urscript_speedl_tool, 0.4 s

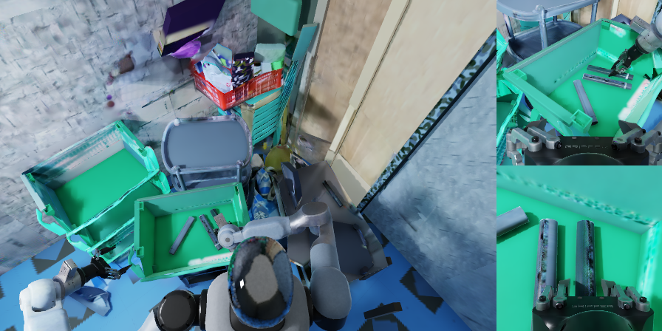R -110 1360 532, -18 86 47, 86 -9 50, 46. L -466 1128 319, 49 64 59, 77 0 -64, 103. Camera 1430, 2 83 55, 100 -2 0

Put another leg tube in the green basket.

speedl(in_tool([0.085, 0.012, -0.169, 0.01, 0.06, 0.04]), a=5) # right
rq_move(141) # right
speedl(in_tool([0.000, 0.000, 0.000, 0.00, 0.00, 0.00]), a=5) # left
rq_move(0) # left
